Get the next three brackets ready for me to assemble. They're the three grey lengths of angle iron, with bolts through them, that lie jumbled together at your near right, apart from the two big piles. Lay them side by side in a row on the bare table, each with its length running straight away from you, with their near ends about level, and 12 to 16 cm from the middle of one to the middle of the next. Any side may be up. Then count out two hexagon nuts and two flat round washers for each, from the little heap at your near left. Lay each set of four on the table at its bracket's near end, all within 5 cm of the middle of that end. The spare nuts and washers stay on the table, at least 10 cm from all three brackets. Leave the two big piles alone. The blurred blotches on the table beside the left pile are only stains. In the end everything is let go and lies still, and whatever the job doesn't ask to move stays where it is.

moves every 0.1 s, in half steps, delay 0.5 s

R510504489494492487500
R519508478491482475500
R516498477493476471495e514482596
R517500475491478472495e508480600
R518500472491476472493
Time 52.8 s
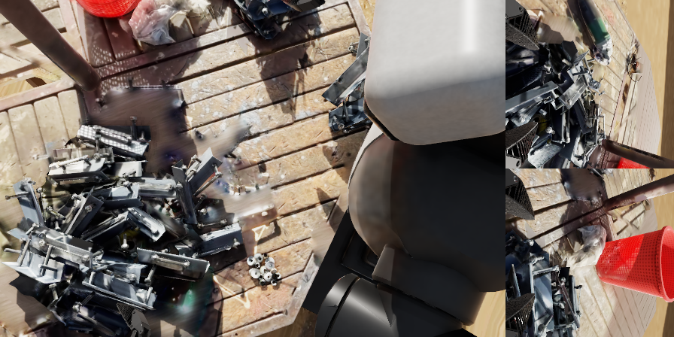C579 R512743399422561512517502599093e624690335 L424740226444558559573499569092e542697210

R518504472490476470495
R517502475491478472495
R517502475491478472500
R520506473490476470495
R519506474490476470500
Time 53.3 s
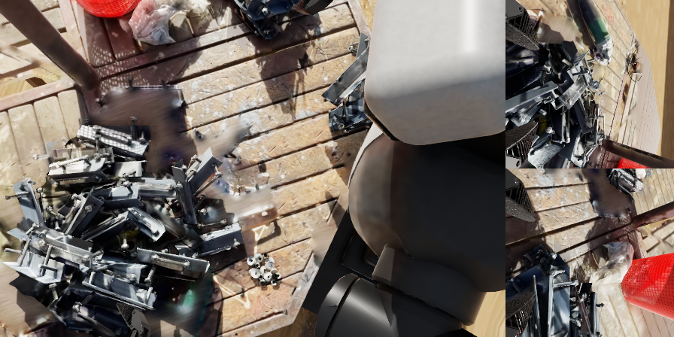C579 R518745393437578495503509600089e625687351 L424740226444558559573499569092e542697210

R520506473493476471495
R523506473493476471500
R525508469493474471500
R526508471496474472500
R529508467499472472500
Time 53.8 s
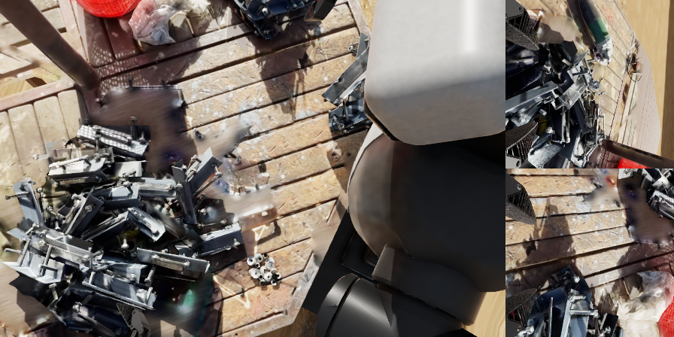C579 R524747386463590477487520597082e618681374 L424740226444558559573499569092e542697210

R530510466500470474500
R532510465503470475495
R535510465504470476495
R535510463506468480500
R536510464509466480500
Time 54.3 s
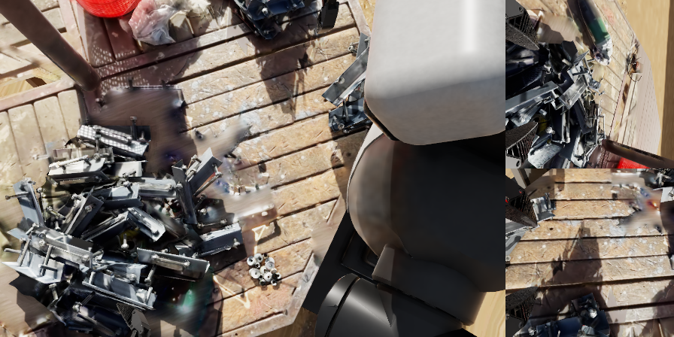C579 R530749378490594467474530592079e607673390 L424740226444558559573499569092e542697210

R536508467511466481500e400438536
R530506476512470482500e404450522
R519504485508478490500
R513510491506486494500
R517516489504490495500
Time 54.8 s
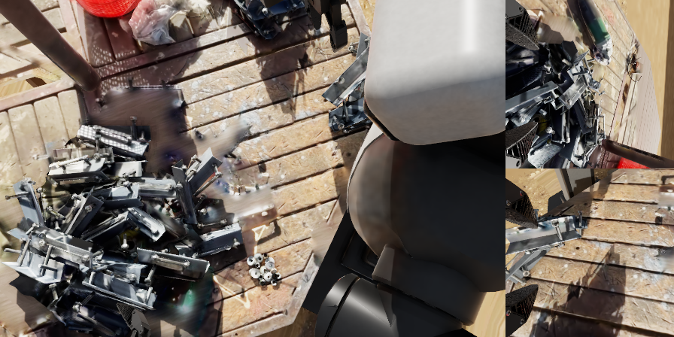C579 R539752367521593469456537582074e591664399 L424740226444558559573499569092e542697210

R516514487501492494500
R513512491501494494500
R510510493502494496500
R509508492501494497500
R510508493501494497500
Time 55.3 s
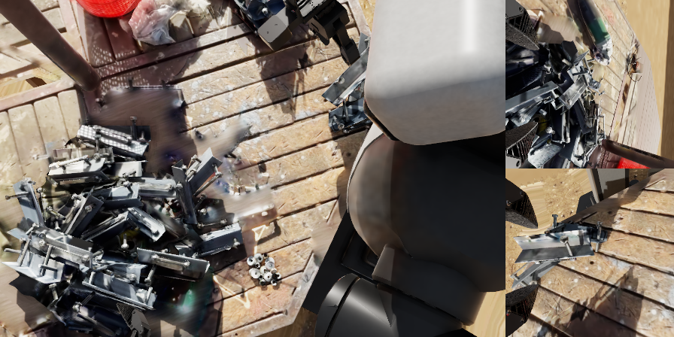C579 R545754362535592481445536575074e575657403 L424740226444558559573499569092e542697210

R508510495e478490500
R506508494502496499500e478486503
hold
hold
hold
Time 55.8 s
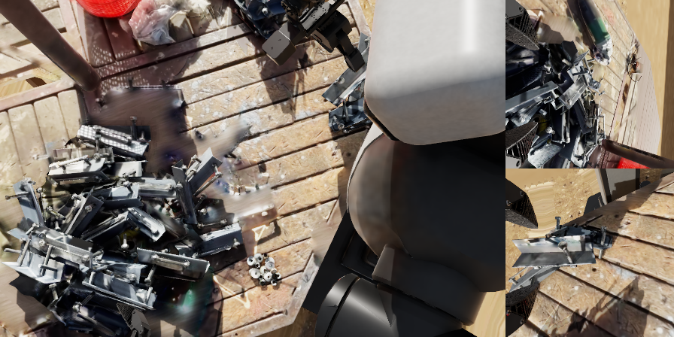C579 R548757359539591484442538572074e571658402 L424740226444558559573499569092e542697210

hold
R502504499
R505510497
R507512496
R508512495498500501500e493486504
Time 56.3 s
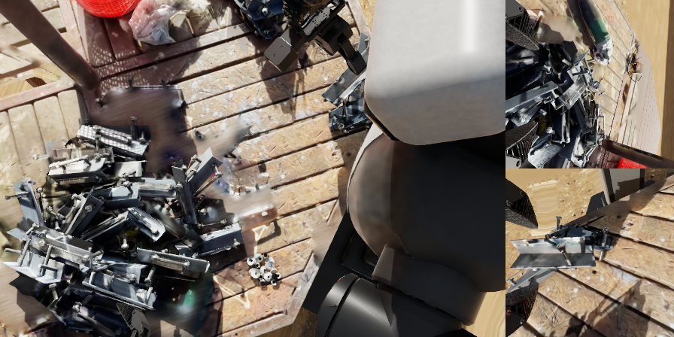C579 R550759358540590486440538571074e568656402 L424740226444558559573499569092e542697210

R507512496e490482507
R507510503
R506510501501498502500
R506512494
R508512495
R508512495e491488504
R507512496499500503500e488484503
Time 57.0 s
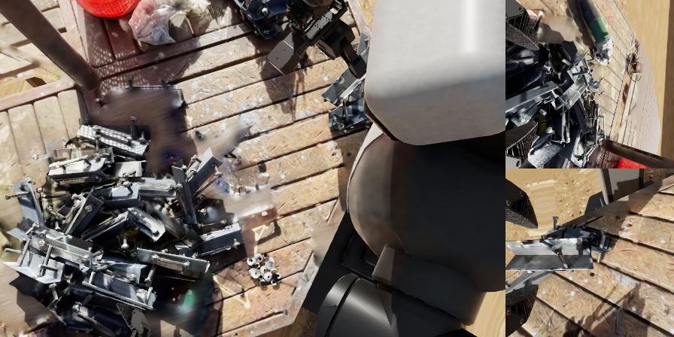C579 R551762357540591485440538570074e567655402 L424740226444558559573499569092e542697210

R506510501
R508510502
R508512495
R508512495498498501500
R508512495e493492500
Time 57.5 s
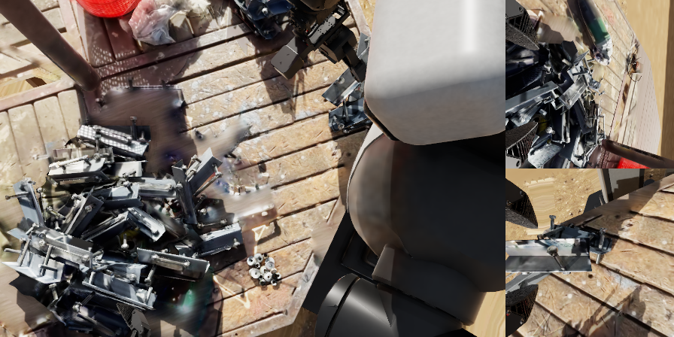C579 R552764356538591485439537570074e566655402 L424740226444558559573499569092e542697210

R509512496e491492501
R507510503
R504512499
R505514497
R507512496
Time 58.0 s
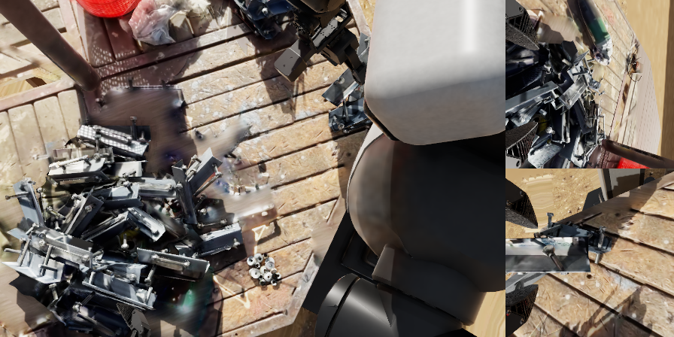C579 R553767355537592485438536570074e566654402 L424740226444558559573499569092e542697210

R508512497
R506514498
R508512497
R507512496
R505514497e492498498
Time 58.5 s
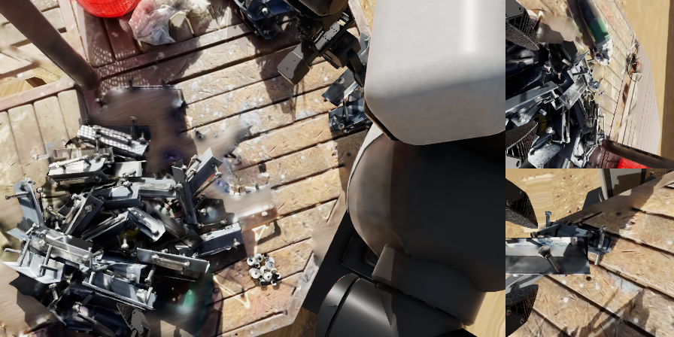C579 R555770355537592485438537569074e565654402 L424740226444558559573499569092e542697210

R506514498e492498498
R504506502500500500460
R501502502501500502460
R500500500501500502460
R502500499500500500460
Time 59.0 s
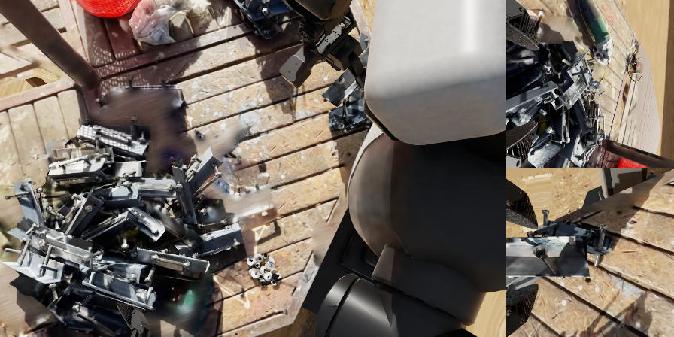C579 R556773354537592485438537569074e565655402 L424740226444558559573499569092e542697210

R502500499500500500460
R502500499500500500460
hold
hold
hold
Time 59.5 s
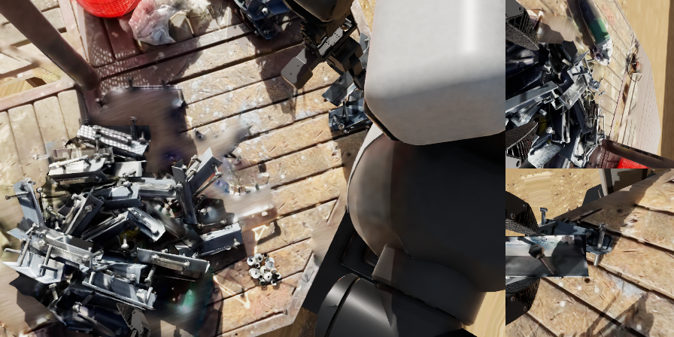C579 R556774354537592485437536569055e564655401 L424740226444558559573499569092e542697210

hold
R492472495
R483442492500502500490
R458450472499518503490
R441474460502532506490
R443494453502538506490
R448504450502538506490
R450510452502540506490
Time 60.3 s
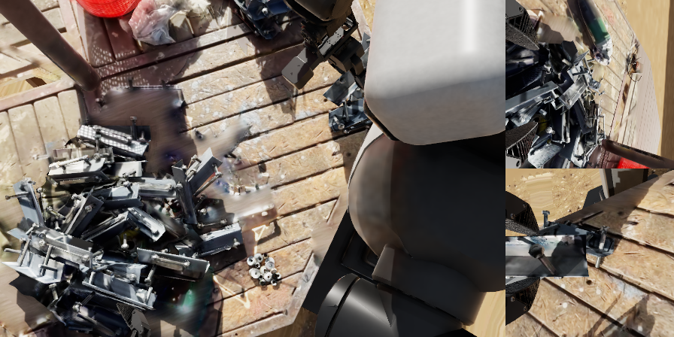C579 R557771353538592485438536570055e564655402 L424740226444558559573499569092e542697210

R451510451502538506490
R452510452502538506490
R453508449499538506490
R454508451501538504490
R454510451502538506490
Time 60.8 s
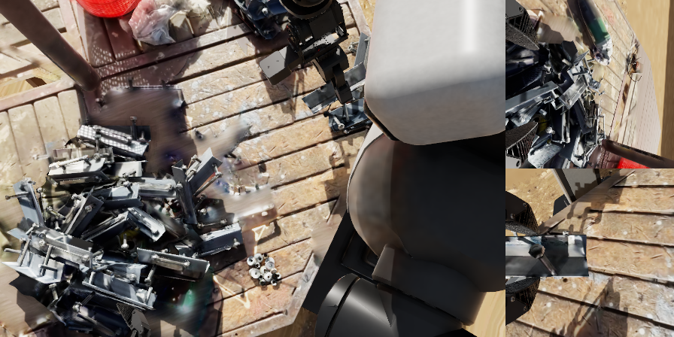C579 R544766343527594478459532585055e565657401 L424740226444558559573499569092e542697210

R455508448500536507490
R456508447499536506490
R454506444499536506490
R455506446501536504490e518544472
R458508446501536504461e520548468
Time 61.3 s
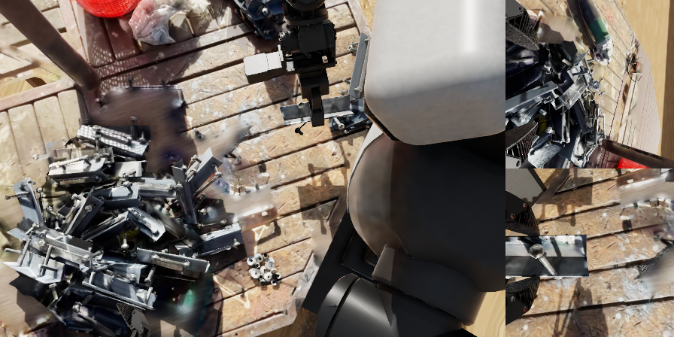C579 R531769331513595472490529595055e567663398 L424740226444558559573499569092e542697210

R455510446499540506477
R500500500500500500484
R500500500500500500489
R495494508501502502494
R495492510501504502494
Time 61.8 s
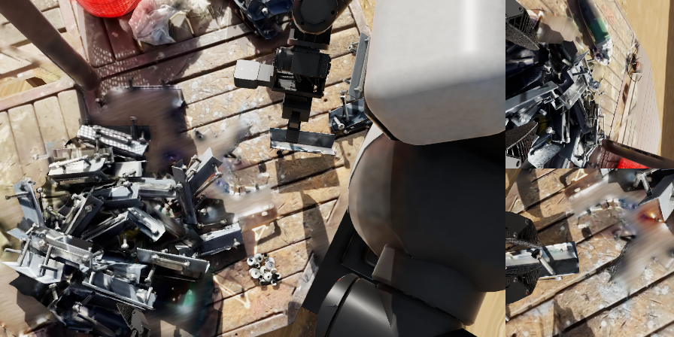C579 R520771321499596472518528594024e570670394 L424740226444558559573499569092e542697210

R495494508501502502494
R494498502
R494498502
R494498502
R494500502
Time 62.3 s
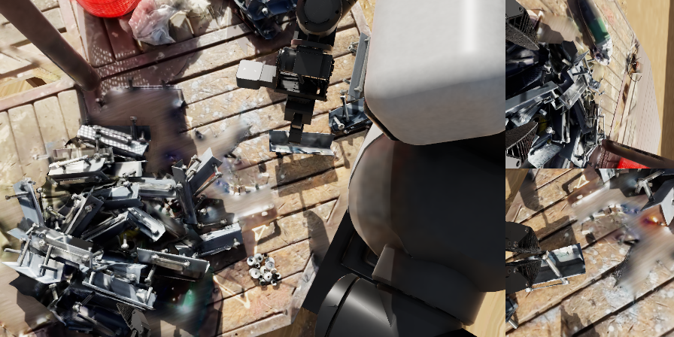C579 R522769318500595470521529593007e571670394 L424740226444558559573499569092e542697210

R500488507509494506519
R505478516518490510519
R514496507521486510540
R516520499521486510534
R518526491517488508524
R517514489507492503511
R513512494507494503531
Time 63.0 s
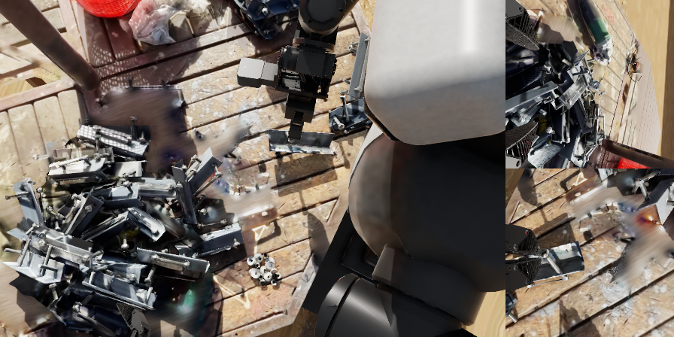C579 R521767320497597475519525595007e572670395 L424740226444558559573499569092e542697210

R509516499509494503528
R513516491508494505521
R511516495508494505508
R513516494508494502500
R511516495509494503500
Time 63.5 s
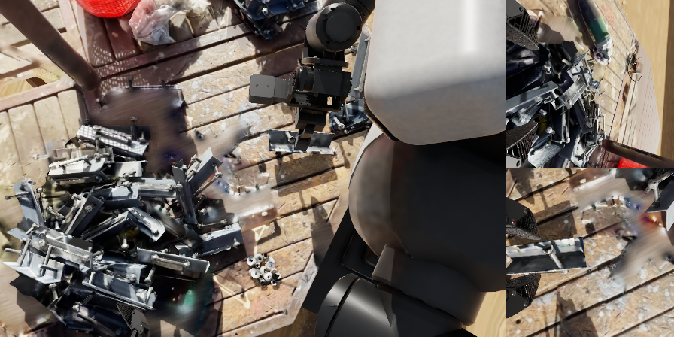C579 R523769321491599489509512599049e572672393 L424740226444558559573499569092e542697210

R509510496506496501500
R509506496
R503502498
hold
hold
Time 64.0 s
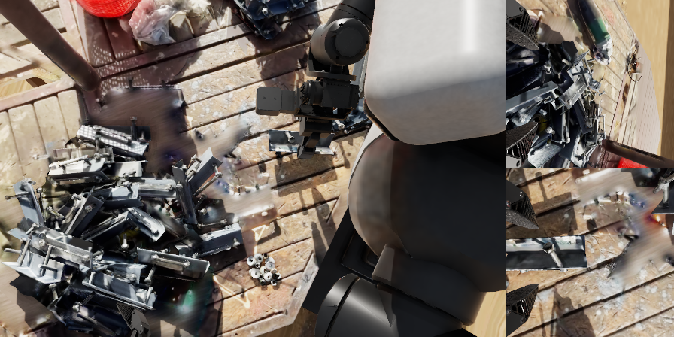C579 R524773321487599496504504600073e572674391 L424740226444558559573499569092e542697210

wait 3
R502506499
R502512496
R502512496
R502512496500498500500
R501514497
R502510496
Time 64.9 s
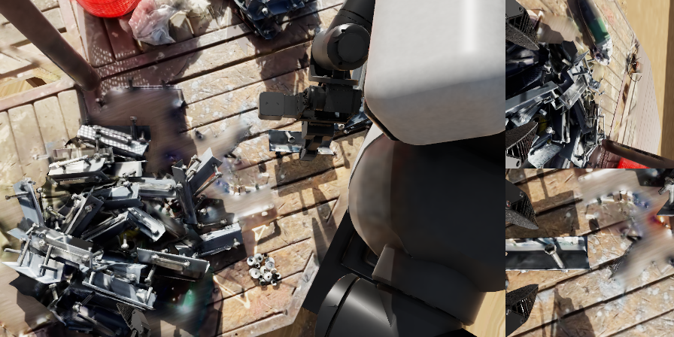C579 R525774321487599498503503600073e572675390 L424740226444558559573499569092e542697210

R503510498
R502514496497500499500
R502512496
R502512499
R501514497
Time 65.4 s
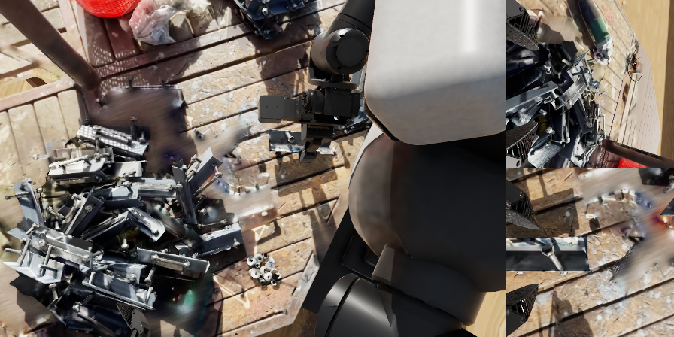C579 R525777320487599498502502600073e571676389 L424740226444558559573499569092e542697210

R501512497
R501512497
R499514498
R500512500
R501512497
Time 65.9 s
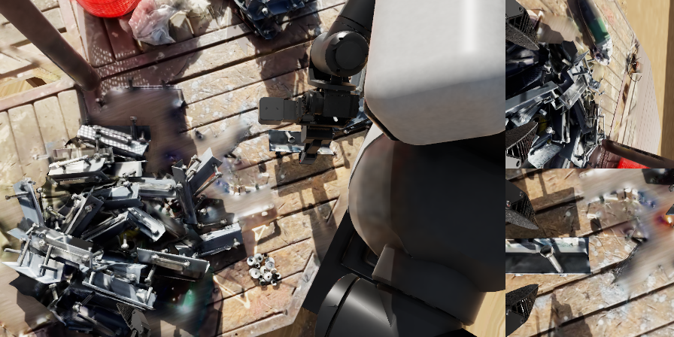C579 R525779320487599497502504600073e571677388 L424740226444558559573499569092e542697210

R501514497
R502510499
R500510500
R499514498
R499512498
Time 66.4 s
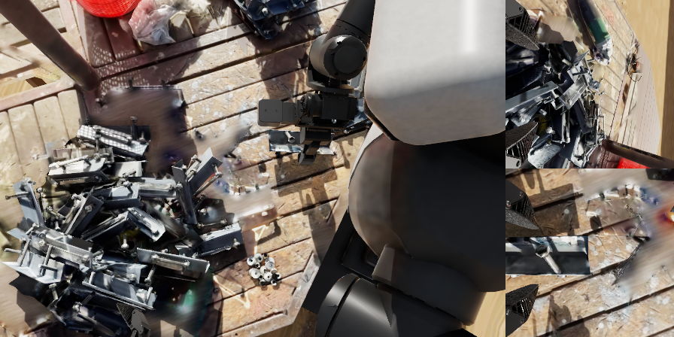C579 R525782320487599497502503600073e570678387 L424740226444558559573499569092e542697210

R502506499500498500460
R501502497500498500460
R502500499500500500460
R499500498500500500460
R500500500500500500460
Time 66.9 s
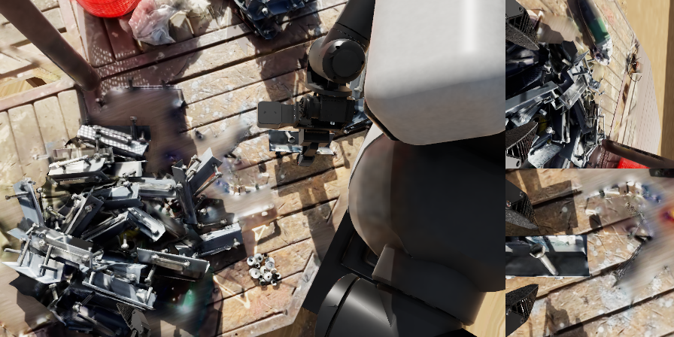C579 R525785319487599497502504600073e570679386 L424740226444558559573499569092e542697210

R499500498500500500460
hold
hold
hold
hold
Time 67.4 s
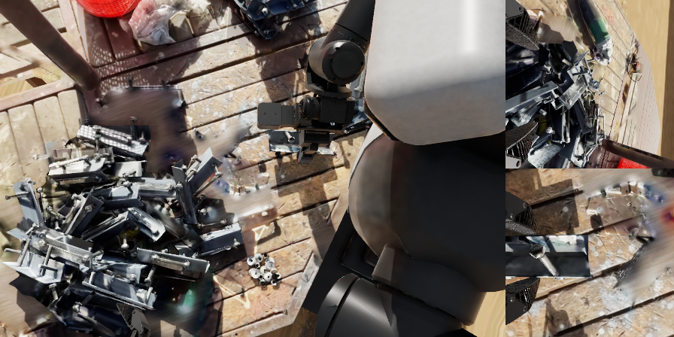C579 R525786319487599497501503600055e570679386 L424740226444558559573499569092e542697210

R499474498
R497448499
R479444485494514502490
R461456477489528502490
R459476470486532500490
R461490466484532501490
R461496466486532500490e514526477
R464498466486532500490
R461498466486532500490
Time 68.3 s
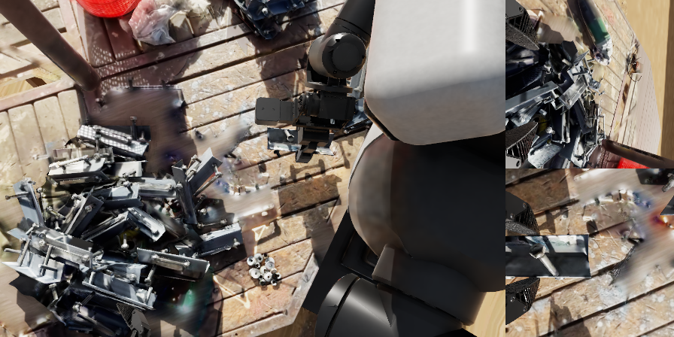C579 R523778318487599496508505600055e570678387 L424740226444558559573499569092e542697210

R462498467486532500490
R462500467486530500490
R470504472488526500490
R476504478491520501490
R486510485494512499490
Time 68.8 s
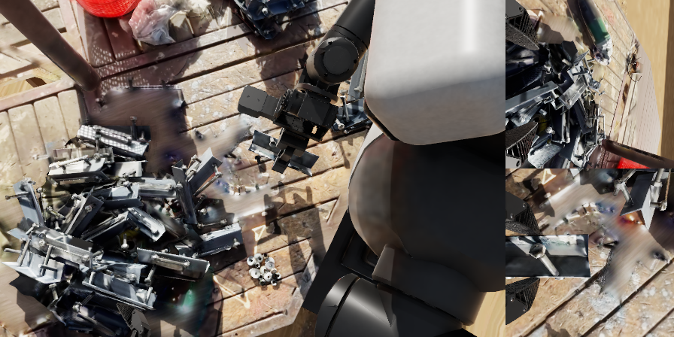C579 R513776310484598487536518592055e572683383 L424740226444558559573499569092e542697210

R492514491497508499490
R494514494
R496512493497504499490
R494512494
R494512494497504499490
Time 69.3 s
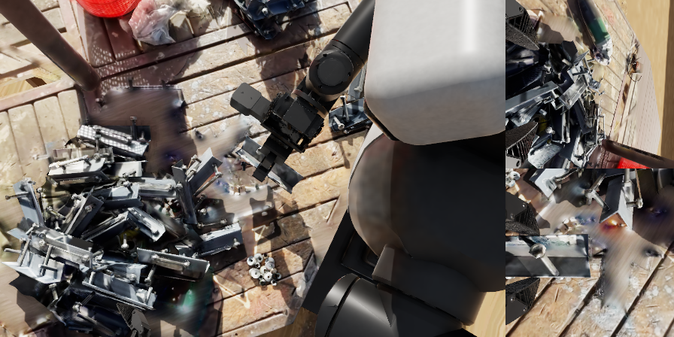C579 R505777304481596482555526579055e573687377 L424740226444558559573499569092e542697210

R494510494e507508488
R495504496e508506490
R496500498
R496498498
hold
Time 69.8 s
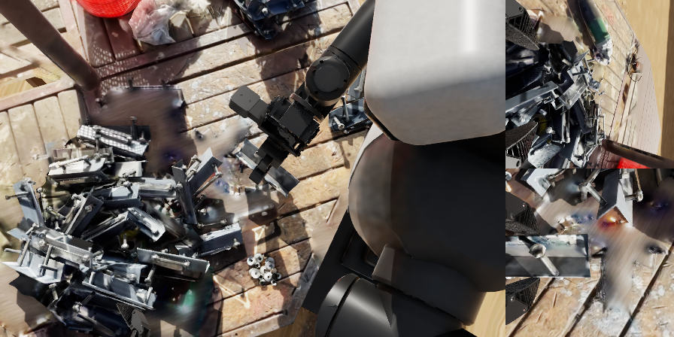C579 R504780303481596481559527577055e573689374 L424740226444558559573499569092e542697210

hold
hold
hold
R501504497
R499510496
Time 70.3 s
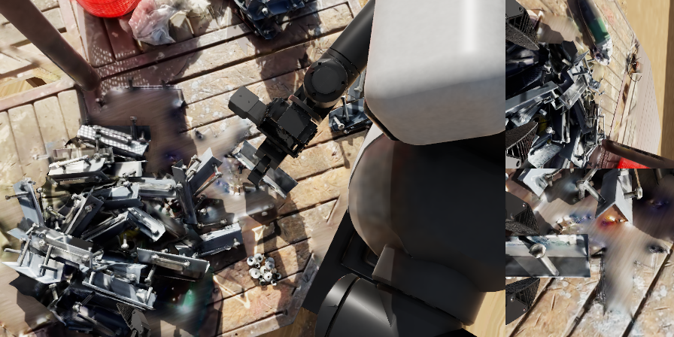C579 R503782302480596481559527576055e573690373 L424740226444558559573499569092e542697210

R501510497
R502510496
R502512496
R503512498
R503510501
R501506502500502500515
R502504499500502500515
R502502499500500500513
R501502502500500500506
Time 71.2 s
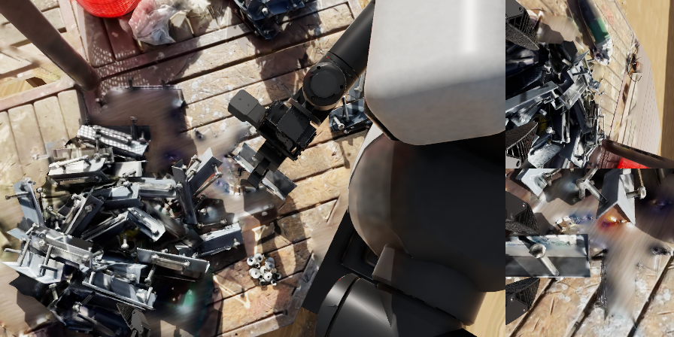C579 R503783301480596481559527576055e573690371 L424740226444558559573499569092e542697210

hold
R502502503
R502502503
R502502503
hold
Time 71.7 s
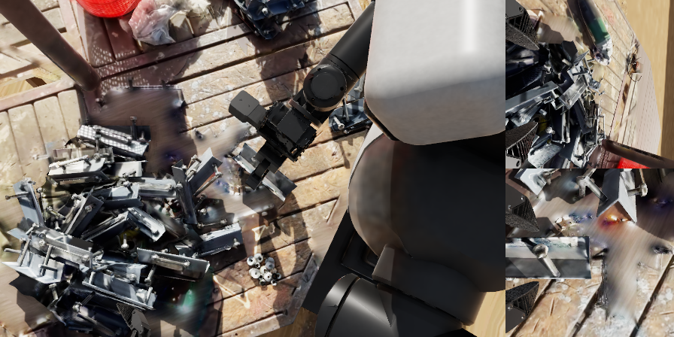C579 R503784301480596481560528575067e573691371 L424740226444558559573499569092e542697210

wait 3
R512460511
R525420524500504500500
R532432539499514496500
R541464545500522493500
R543484544500522493500e555494515
R544490543500522493500e557492511
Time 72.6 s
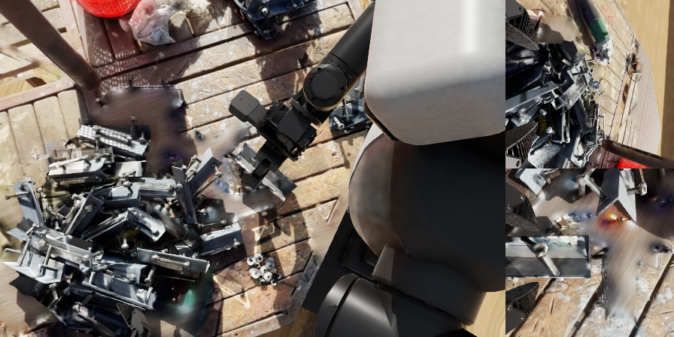C579 R503785301480596481560528575068e573691371 L424740226444558559573499569092e542697210

R544494550501526490500
R541496545502522492500
R540494543502522492494
R546494549502524492494
R540496543502522492495
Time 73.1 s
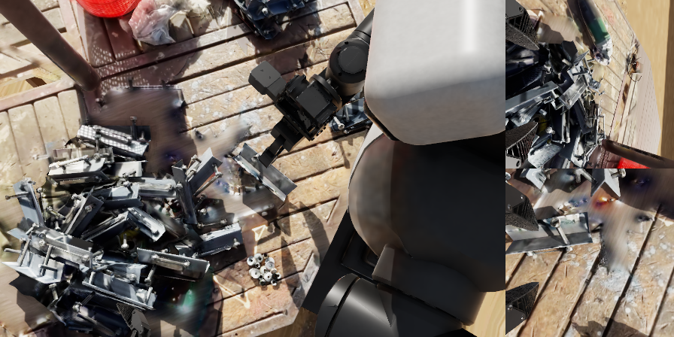C579 R512773311482597484570524568068e584687379 L424740226444558559573499569092e542697210

R542496542501522490500
R545494547499524491500
R542496547502522492500
R541496545502522492500e539480505
R544494545502524492500e542476506
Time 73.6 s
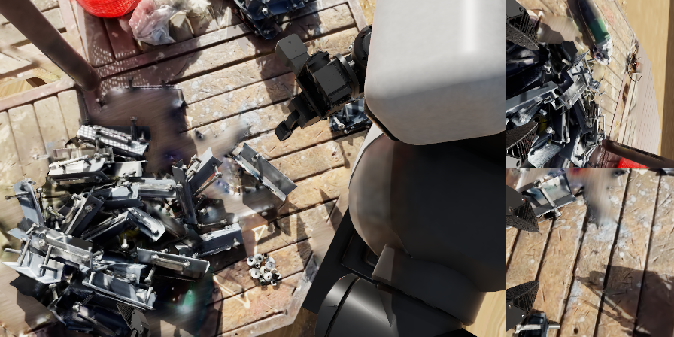C579 R522771323486598489584518551065e595683383 L424740226444558559573499569092e542697210

R542496547502522492500
R542496542500522493494
R544494550502526492494
R541496545502522492495
R540494543500522493500
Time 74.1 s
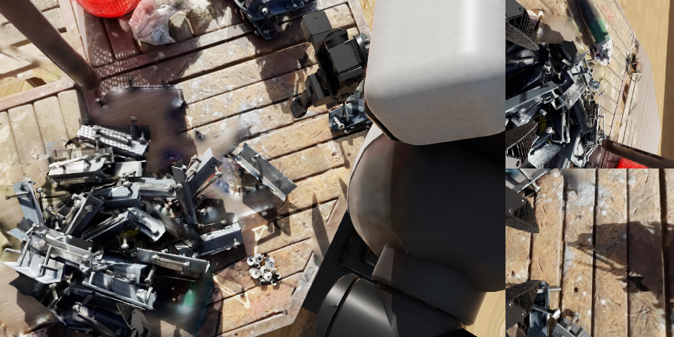C579 R532770335491599493594511533063e604678386 L424740226444558559573499569092e542697210

R544494550502524492500
R539496546502520492500
R537496543502522492495
R538496544502522492495
R535496539501520494500
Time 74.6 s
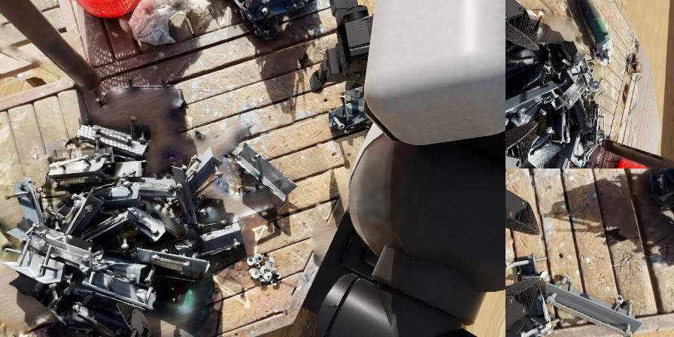C579 R544769348498600496599503510057e612670390 L424740226444558559573499569092e542697210

R522498526501512497500e516484502
R518506520501508497500e512494497
R518512517499510496500
R515512516499510496500
R510510515502506499500
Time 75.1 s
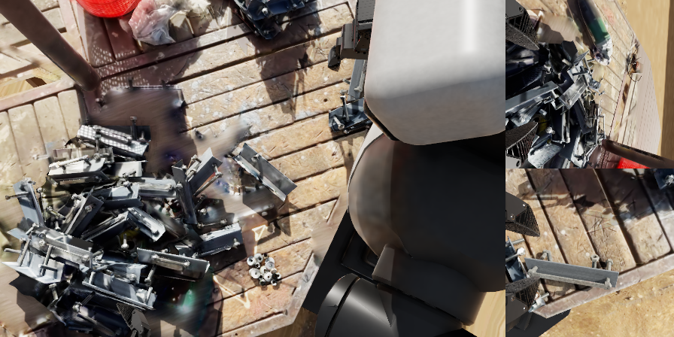C579 R554768360504600497599495490053e616662393 L424740226444558559573499569092e542697210

R510508512502506499500
R511508510501506497500
R509508511
R509508511501504497500
R508506509
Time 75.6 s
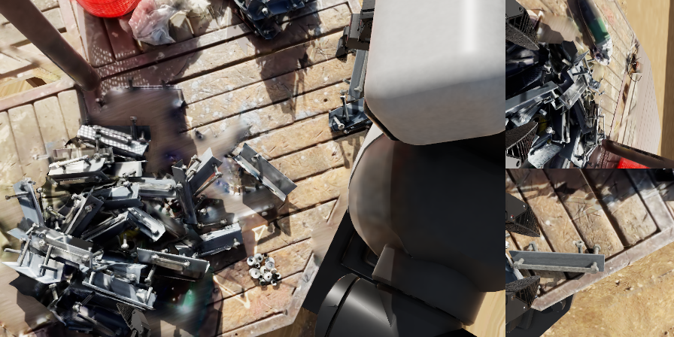C579 R559770364507600496598493482053e618659394 L424740226444558559573499569092e542697210

R503504505
hold
hold
hold
R501506497502502499500
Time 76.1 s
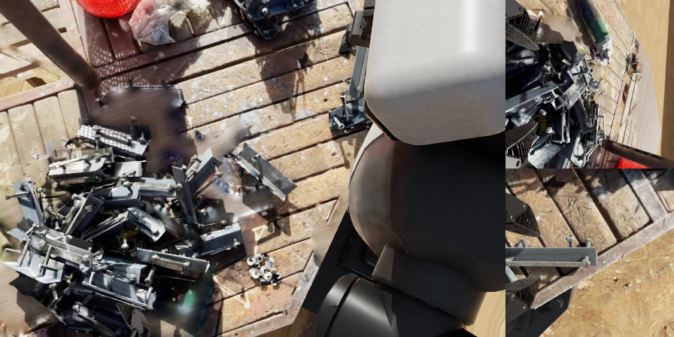C579 R561772367508600497597491478053e619659394 L424740226444558559573499569092e542697210

R501512497504502499500
R498510494
R499510496
R499512498503500501500
R501512497
R502512496
